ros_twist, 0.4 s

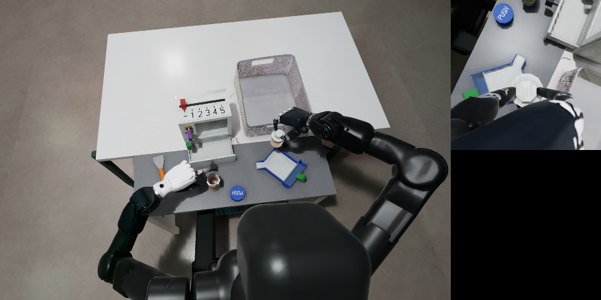R 469 -149 227, -14 36 -92, 89 46 5, 25, tips -15 82 173, -17 132 182, -23 96 122, -42 99 120, -60 102 115. L 353 132 152, 15 -66 -73, 50 -59 64, 66, tips -4 83 171, -7 163 180, 4 105 117, 24 109 118, 42 111 116. Camera 63 58 1043, 40 -1 -91, -8 -100 -2

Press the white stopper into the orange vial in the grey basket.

right_twist: {linear: {x: 0.115, y: -0.010, z: 0.033}, angular: {x: 0.02, y: -0.02, z: -0.32}}
right_gripper: {position: 0.000}
right_thumb: {thumb_x: 0.000, thumb_y: 0.000, thumb_z: 0.000}
right_index: {index_x: 0.000, index_y: 0.000, index_z: 0.000}
right_middle: {middle_x: 0.000, middle_y: 0.000, middle_z: 0.000}
right_ring: {ring_x: 0.000, ring_y: 0.000, ring_z: 0.000}
right_little: {little_x: 0.000, little_y: 0.000, little_z: 0.000}
left_twist: {linear: {x: -0.007, y: -0.009, z: -0.017}, angular: {x: 0.23, y: -0.29, z: -0.01}}
left_gripper: {position: 0.072}
left_thumb: {thumb_x: 0.000, thumb_y: 0.000, thumb_z: 0.000}
left_index: {index_x: 0.000, index_y: 0.000, index_z: 0.000}
left_middle: {middle_x: 0.000, middle_y: 0.000, middle_z: 0.000}
left_ring: {ring_x: 0.000, ring_y: 0.000, ring_z: 0.000}
left_little: {little_x: 0.000, little_y: 0.000, little_z: 0.000}
